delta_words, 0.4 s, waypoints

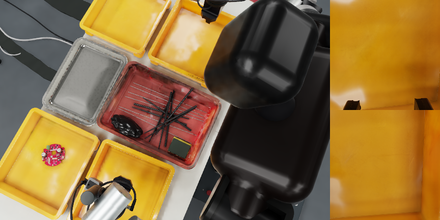R 187 948 606, 2 100 2, 50 -3 87, 45. L -150 944 -68, -2 99 11, 40 -9 91, 45. Camera 1104, 0 97 22, 100 0 0

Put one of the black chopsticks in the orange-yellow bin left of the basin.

L right 16 up 3 away 33 tipaway 0 close 9
